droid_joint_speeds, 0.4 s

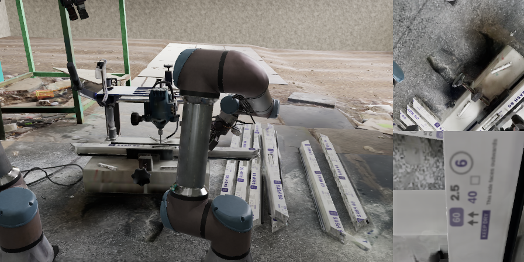R joints 71 -76 105 -109 -62 -111, 557 -231 148, 0 50 -87, -100 0 0, 41. L joints 39 -100 39 -43 -94 -1, 261 158 714, 10 -25 -96, 78 63 -8, 87. Camera -765 -224 772, 93 2 -37, 3 -100 1

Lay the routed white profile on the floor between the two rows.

[-0.03, 0.00, -0.01, 0.02, -0.01, -0.04, 0.99, 0.00, 0.00, 0.00, 0.00, 0.00, 0.00, 0.00]
